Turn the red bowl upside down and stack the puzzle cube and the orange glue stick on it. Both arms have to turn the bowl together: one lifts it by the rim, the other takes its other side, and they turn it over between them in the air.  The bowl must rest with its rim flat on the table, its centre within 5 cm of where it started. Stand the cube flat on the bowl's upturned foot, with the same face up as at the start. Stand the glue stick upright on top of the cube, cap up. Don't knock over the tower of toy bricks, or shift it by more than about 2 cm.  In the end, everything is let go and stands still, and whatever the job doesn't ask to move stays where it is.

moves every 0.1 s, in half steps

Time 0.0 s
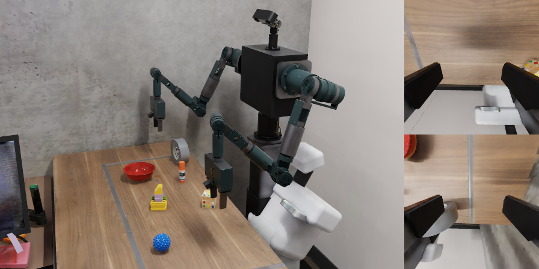C520 R441684787499600498466502594080e498668817 L515686591501600500464501593080e575669608

R494504483496504499460
R490508464492510499460 L495498502
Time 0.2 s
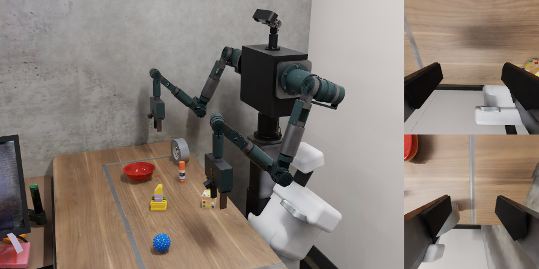C520 R440685784500600496468504595052e498668815 L515686591501600500464501593080e576669608

R477514428482520498481 L495498502
R468520397474526495495
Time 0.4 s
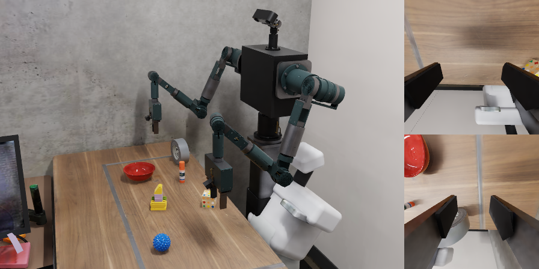C520 R437687776500599488477512597042e499668809 L515686591501600500464501593080e576669608

R467524381472528494500
R464524378470530493500
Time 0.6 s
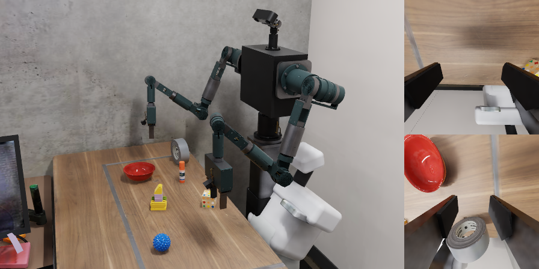C520 R433690763499597478489522597041e501668800 L515686591501600500464501593080e576669608

R465526381470530493500
R468530384472528494500
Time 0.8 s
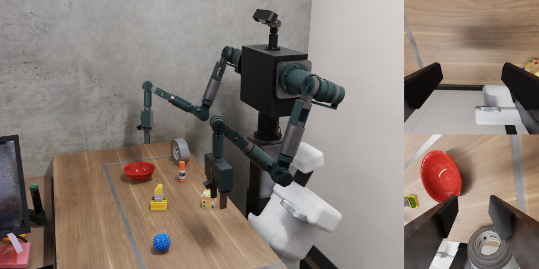C520 R428693751498594467500533594040e502667792 L515686591501600500464501593080e576669608

R480528416481520495500
R488522446486512497500
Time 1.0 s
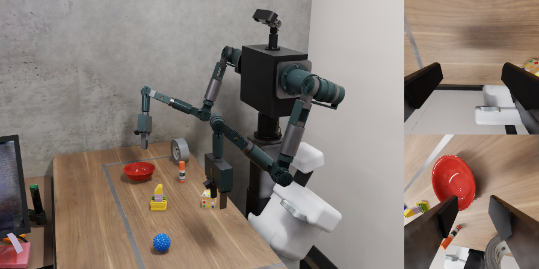C520 R426696743497592461507539592040e504666787 L515686591501600500464501593080e575669608

R494512476494504500500
R502504494e497502508
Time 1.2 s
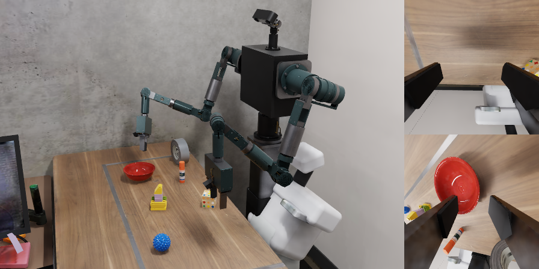C520 R426697742496591460509541591040e505666787 L515686591501600500464501593080e575669608

Re494500511
hold
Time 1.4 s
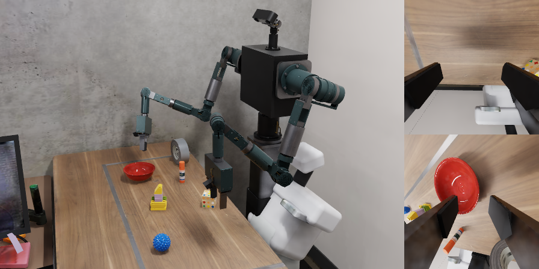C520 R426697742496591459509541591040e505666788 L515686591501600500464501593080e575669608

hold
hold
R499510497
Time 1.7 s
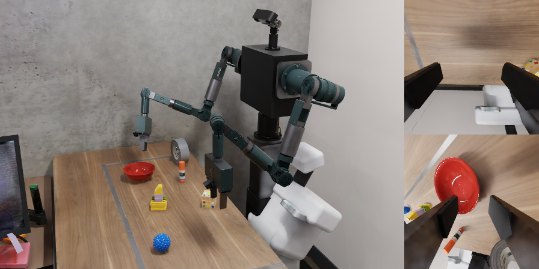C520 R425697742496591460508541591040e505666788 L515686591501600500464501593080e575669608

R499520497
R502540494501500498500
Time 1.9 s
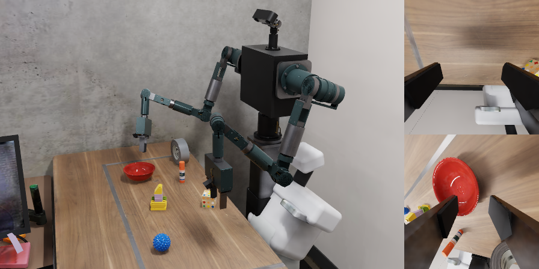C520 R425700741496591460509541591040e505667788 L515686591501600500464501593080e575669608

R503556491
R503558486
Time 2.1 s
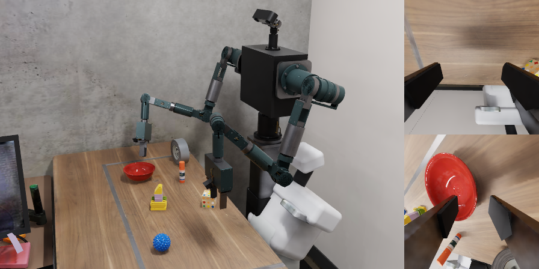C520 R425706740496591460509541591040e507667788 L515686591501600500464501593080e575669608

R502554484
R502544484e502506513
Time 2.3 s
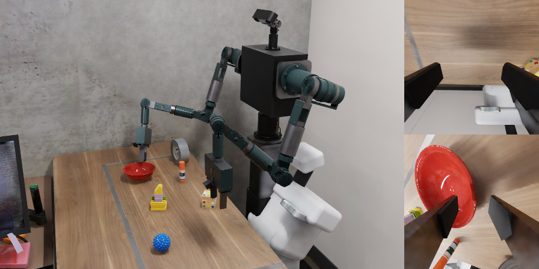C520 R425711738496591459509541591040e508668788 L515686591501600500464501593080e575669608

R501536485e499504515
R500524494
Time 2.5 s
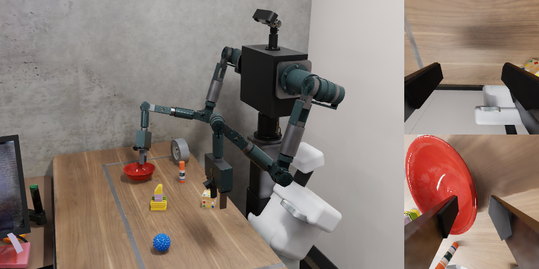C520 R425714737497591460509540591040e508668790 L515686591501600500464501593080e575669608

R501512496
R501506498501502498460
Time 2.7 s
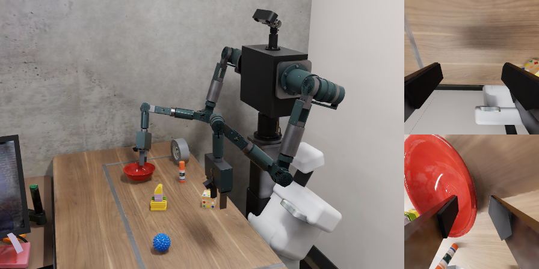C520 R425715737497592460509540591029e508669790 L515686591501600500464501593080e575669608

R501502498503502499460
R501500498500500500481
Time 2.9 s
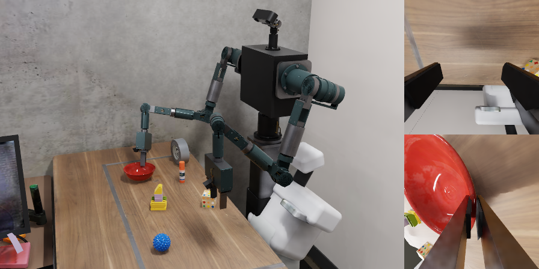C520 R425716737497592460510540591005e508669789 L515686591501600500464501593080e575669608

hold
hold
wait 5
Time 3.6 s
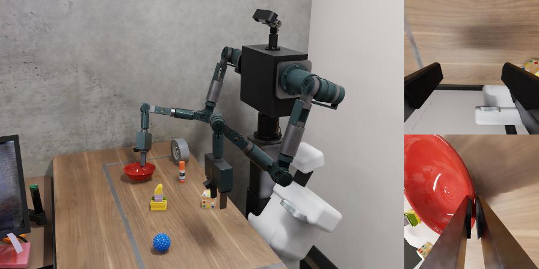C520 R425716737497592460510540591004e508668789 L515686591501600500464501593080e575669608

R499490502 L493492512499510502460
R500482500 L485486524497520503460
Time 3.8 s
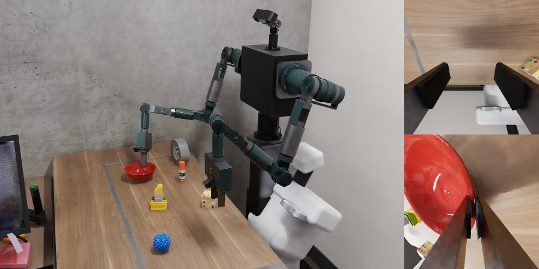C520 R426715737497592460509540591004e508668789 L514686593501600499468501595052e575669608

R500450487499492502496 L469472550494540504480
R500418477499482502496 L455458571493558506500
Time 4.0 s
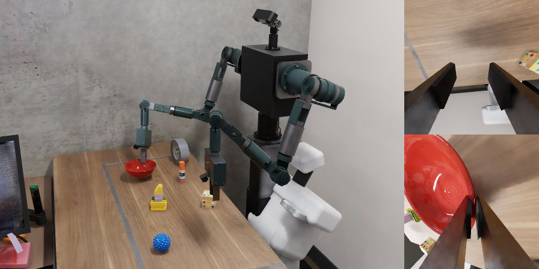C520 R426709735499592460506540592004e505667788 L510682599499600497486503599042e572668608

R499376451495464502496 L446450583492568510500
R502348430493450502496 L443446586492572510500
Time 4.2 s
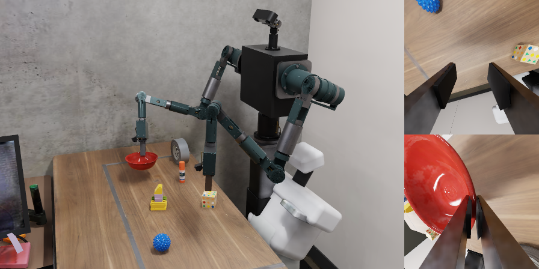C520 R427695730506591459492542590004e498661786 L504677608495600496512505599041e568665608

R500334419493442502496 L442446588490572509500e445470512
R503336416493438502496e402380460 L442446588490572511500e444466514
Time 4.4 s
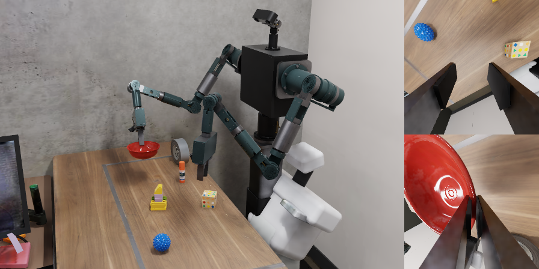C520 R428678721515590458471544585004e488650781 L498671617489599495538509592041e562662609

R502360418490440503496e418378463 L443446592492572510500
R502390424493444502496 L442446588492572510500
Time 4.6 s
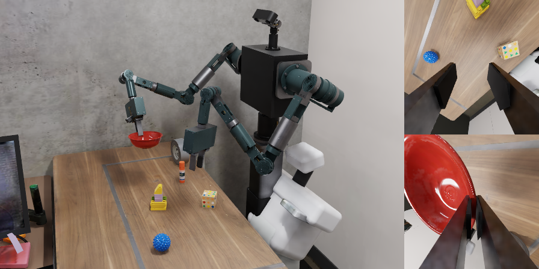C520 R428665712524588460453547575004e480637777 L492666627484599495561513578041e556658609

R502432448496462501496 L442446588490572509500
R502460467497476501496 L444444588490570509500
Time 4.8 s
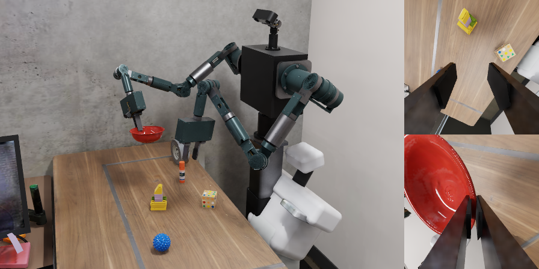C520 R429659707529588461444548568004e476628774 L486661636480598497579518558041e550652610

R501484485500490500496 L444444590492570510500
R499494496 L442444589492572510500
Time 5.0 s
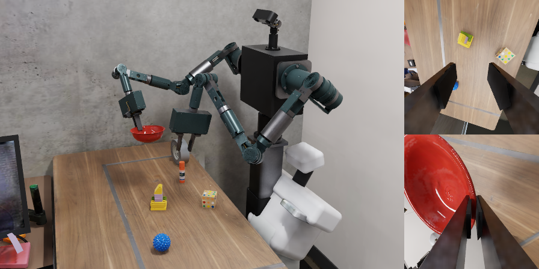C520 R429657706529588462442548566004e476626773 L480655646477597501591522534041e544646611

L442446588490572511500
L444444588490570511500e449420500
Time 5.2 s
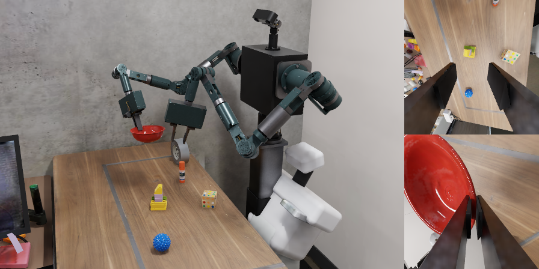C520 R429657706529588462442548566004e475626774 L474650656473596505596526508041e538639612

Re493502512 L444446588490570509500e451412501
Re493502512 L444446584490570509500
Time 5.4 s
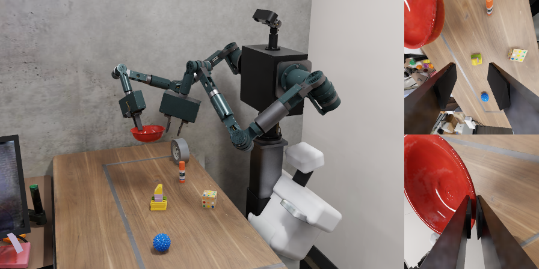C520 R429657705529588462442548566004e475626774 L468644665472596509594529481041e533630612

L444462584492566510500
L442476583492562510500
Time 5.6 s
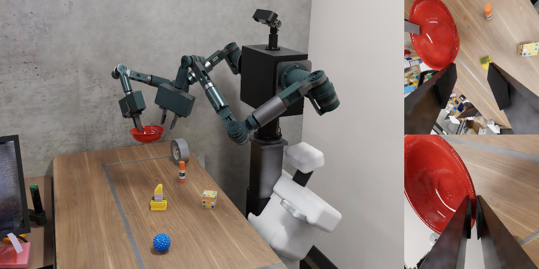C520 R428658706529588463442547566004e475626774 L462641674471595514585532457041e529623616

L457492559493544506500
L472500537497526503500
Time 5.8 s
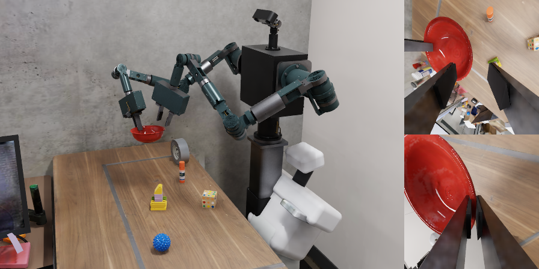C520 R429657706529588463442548566004e475626775 L458640680471594516577533445041e528620618

L487502517497512501500
L497502503
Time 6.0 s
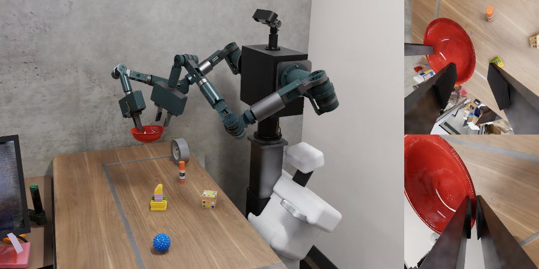C520 R429657705529588462442548566004e475626775 L457641681472595516576532443041e527619619

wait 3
L499510502501500498500
L499520504501498496500
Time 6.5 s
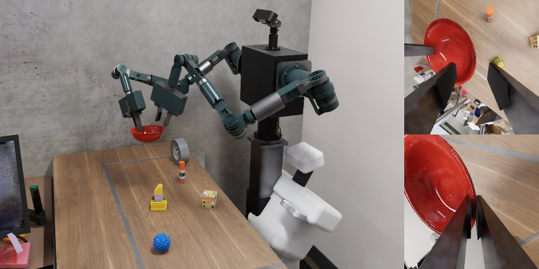C520 R429657705529588462442548566004e475626775 L456642681472595516576532443041e527619620

L493536506499498496500
L490550509
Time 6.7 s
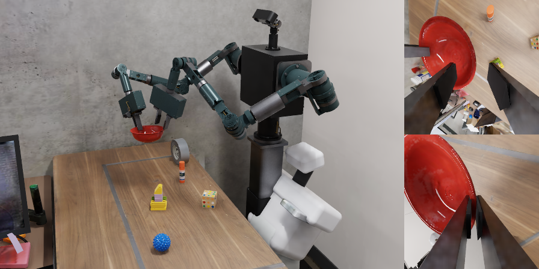C520 R429657705529588462442548566004e475626775 L456646682473595516576531443041e527620620

L490548509
L491540507
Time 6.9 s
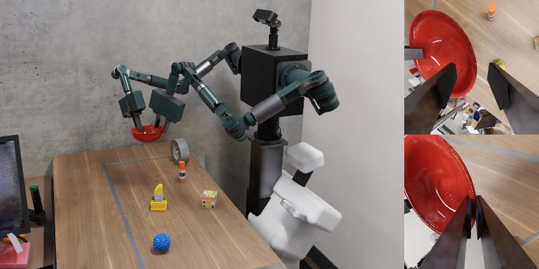C520 R429657705529588462442548566004e475626775 L454650683474595516577531443041e528622621

L494526504
L497516501
